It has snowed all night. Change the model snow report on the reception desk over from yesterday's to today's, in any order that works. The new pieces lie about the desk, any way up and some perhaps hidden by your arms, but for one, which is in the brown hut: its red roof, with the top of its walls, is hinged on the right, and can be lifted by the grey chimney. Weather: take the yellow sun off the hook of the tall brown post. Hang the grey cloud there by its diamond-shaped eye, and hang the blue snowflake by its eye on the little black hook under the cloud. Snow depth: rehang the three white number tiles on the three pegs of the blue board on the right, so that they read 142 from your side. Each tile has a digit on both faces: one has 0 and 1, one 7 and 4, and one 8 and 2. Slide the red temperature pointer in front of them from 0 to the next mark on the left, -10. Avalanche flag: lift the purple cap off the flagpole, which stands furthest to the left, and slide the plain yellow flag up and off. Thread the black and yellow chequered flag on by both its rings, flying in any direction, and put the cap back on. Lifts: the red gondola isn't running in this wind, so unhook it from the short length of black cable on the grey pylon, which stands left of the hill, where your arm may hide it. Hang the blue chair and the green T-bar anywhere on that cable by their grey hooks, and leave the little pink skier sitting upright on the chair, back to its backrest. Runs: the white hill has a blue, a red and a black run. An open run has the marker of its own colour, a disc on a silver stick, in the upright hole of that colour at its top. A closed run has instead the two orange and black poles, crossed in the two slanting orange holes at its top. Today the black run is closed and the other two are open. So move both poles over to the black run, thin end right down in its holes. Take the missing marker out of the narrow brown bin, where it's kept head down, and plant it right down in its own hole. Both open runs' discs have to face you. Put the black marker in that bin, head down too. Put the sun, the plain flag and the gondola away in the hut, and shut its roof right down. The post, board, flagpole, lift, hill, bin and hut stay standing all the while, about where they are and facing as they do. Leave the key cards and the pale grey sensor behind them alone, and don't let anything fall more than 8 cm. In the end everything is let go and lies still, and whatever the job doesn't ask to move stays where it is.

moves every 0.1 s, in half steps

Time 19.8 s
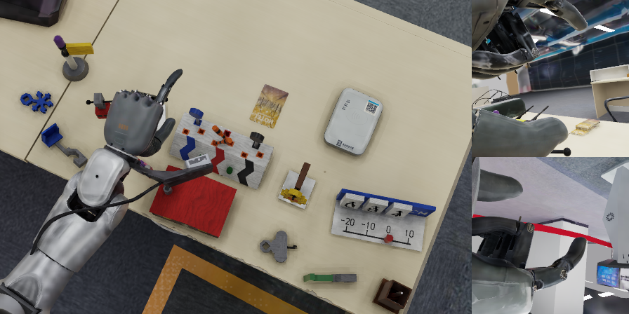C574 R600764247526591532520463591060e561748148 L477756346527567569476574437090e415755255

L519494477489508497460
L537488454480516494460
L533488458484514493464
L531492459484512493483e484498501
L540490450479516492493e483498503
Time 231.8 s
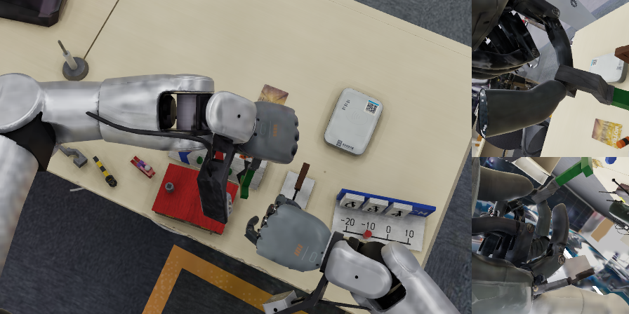C574 R517745293496573568400496498023e592729224 L512743321485592537403478514012e430703319

L443534533517496494491e435544491
L445534529514496492491
L443534533516496492491
L443534533516496495491
L444536532515496493491
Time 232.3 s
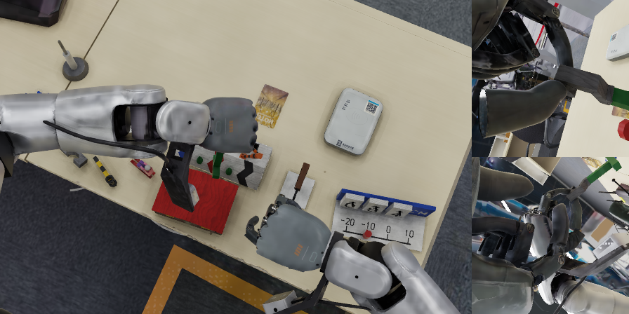C574 R517745293496573568400496498023e592729224 L499751329490586550402484508012e413710317

L444534535516496492491e436528476
L443536533516496495491e439530474
L443536530515494493491
L443534533516494492491
L443532533515496493491
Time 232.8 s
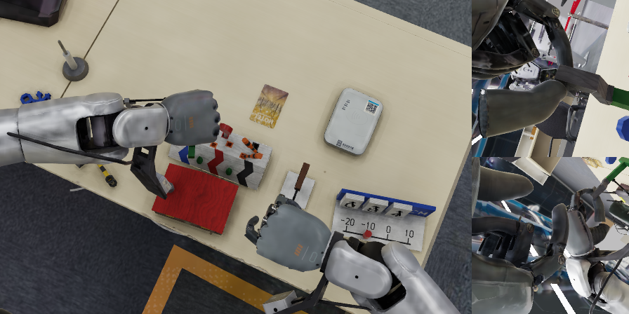C574 R517745293496573568400496498023e592729224 L485759338495578562400491503012e398714311

L442534531516496495491
L441536534517494494491e454512472
L443536530514496496491e460510473
L463524520508496498491
L471518518508496498491
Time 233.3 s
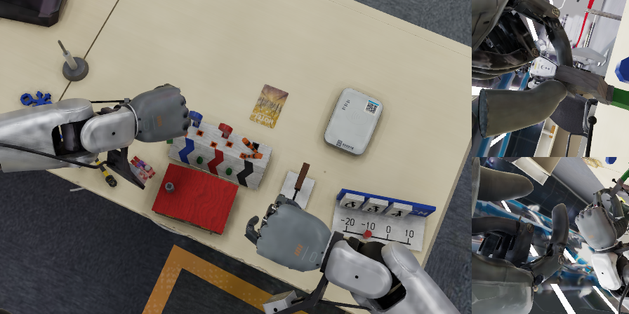C574 R517745293496573568400496498023e592729224 L474766345497570571400496499012e389715306

L473514517510498496491
L469516519506498499491
L476514515506498499491
L480512513506498499491
L484512508
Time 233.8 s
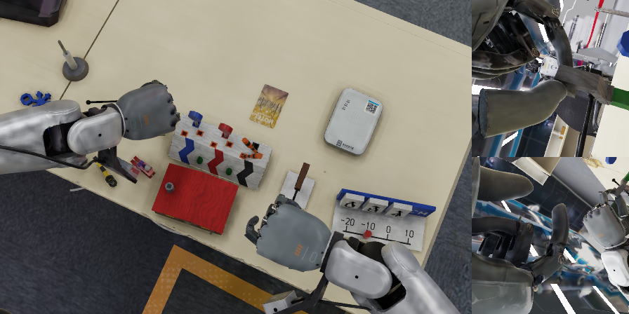C574 R517745293496573568400496498023e592729224 L469769349498566575400499498012e386715304

L485510507503498501491
L485508507
L485508507504498500491
L486508508
L489508505
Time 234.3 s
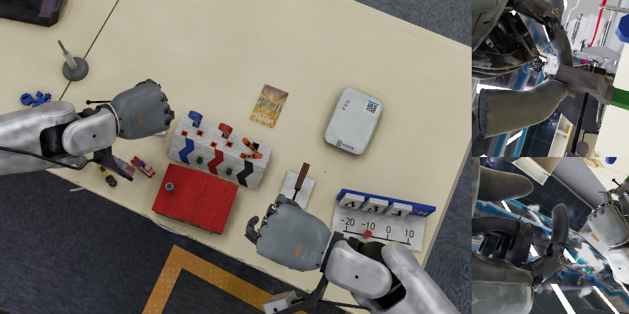C574 R517745293496573568400496498023e592729224 L467771350498564576400500497012e385716303

L493504504
L497502502
hold
hold
L496502509
L496502517
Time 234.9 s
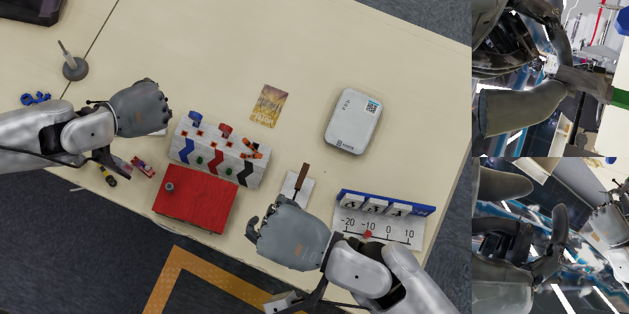C574 R517745293496573568400496498023e592729224 L465771351497564576400499497012e385716303

L497500518
L501498516
L502498511
L504500510
L502502511
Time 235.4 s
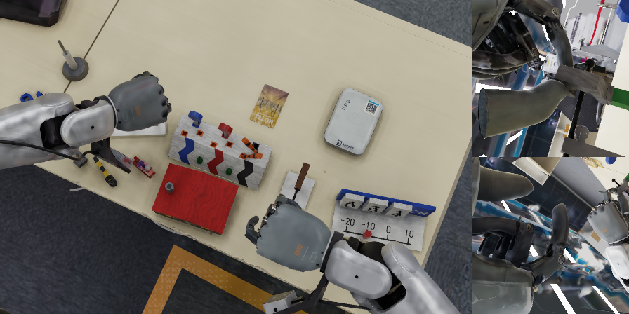C574 R517745293496573568400496498023e592729224 L465772354497564576400499497012e386716304

L501502509
L501504506
L502508503
L501508502
L502506499
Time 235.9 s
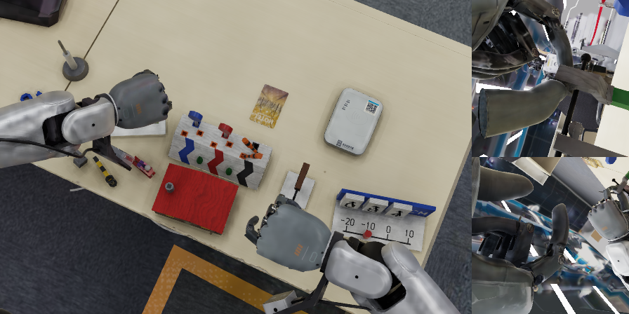C574 R517745293496573568400496498023e592729224 L465773356497564577400500497012e387717304

hold
hold
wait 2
L500500500502498499514
L498500501502498499508
hold
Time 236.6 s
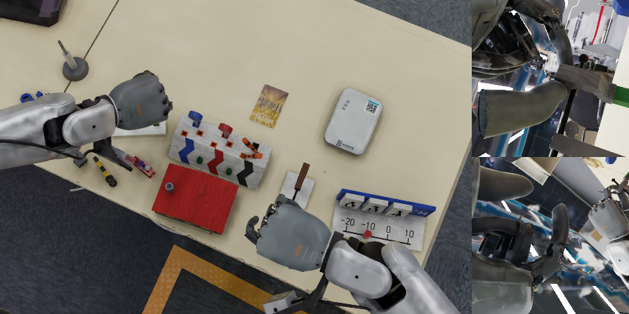C574 R517745293496573568400496498023e592729224 L465773356497564577400500496014e387717304

hold
hold
hold
L499498498500500500508
L498498497500500500508
